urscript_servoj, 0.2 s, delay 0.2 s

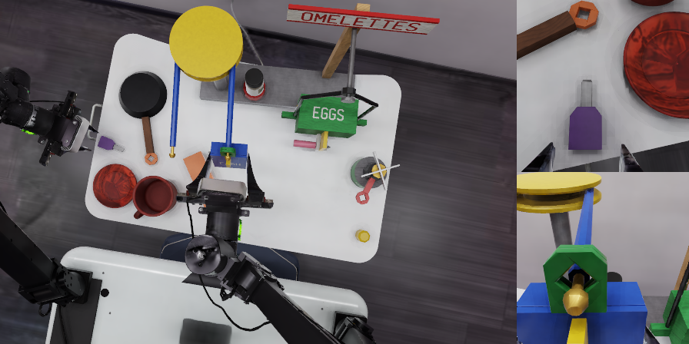R joints 65 95 48 30 58 15, 312 -2 255, 98 8 -18, 8 -100 -1, 64. L joints 24 130 85 -71 32 134, 321 344 54, -15 -63 -76, -98 22 1, 42. Camera 262 -67 999, 5 1 -100, 16 -99 0
servoj([1.1301, 1.6649, 0.8309, 0.5298, 1.0160, 0.2567]) # right
rq_move(69) # right
servoj([0.4139, 2.2604, 1.4862, -1.2343, 0.5601, 2.3308]) # left
rq_move(134) # left

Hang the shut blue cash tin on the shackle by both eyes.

servoj([1.1194, 1.6920, 0.8274, 0.5705, 0.9983, 0.2447]) # right
rq_move(189) # right
rq_move(132) # left
